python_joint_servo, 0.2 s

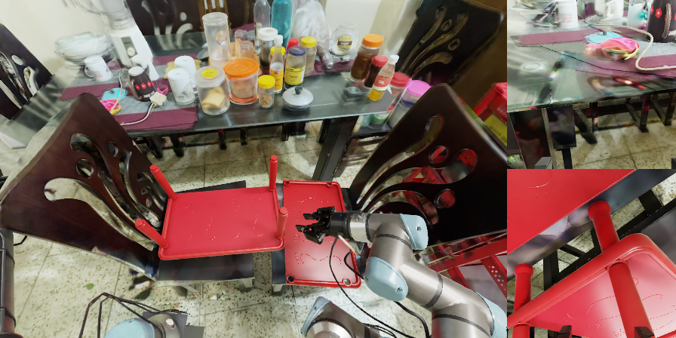R joints 59 -126 140 -97 -41 -86, 350 -145 232, 31 70 -65, -83 53 18, 50. L joints 139 -100 113 -150 -130 -148, 374 703 436, 85 1 -52, 0 -100 -2, 87. Camera 61 -20 909, 60 6 -80, 6 -100 -3
right.servo_j([1.038, -2.196, 2.440, -1.685, -0.710, -1.499])
right.gripper.move(0.050)
left.servo_j([2.433, -1.744, 1.964, -2.620, -2.273, -2.585])
left.gripper.move(0.087)

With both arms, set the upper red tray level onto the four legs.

right.servo_j([1.245, -2.047, 2.335, -2.003, -0.934, -0.860])
right.gripper.move(0.051)
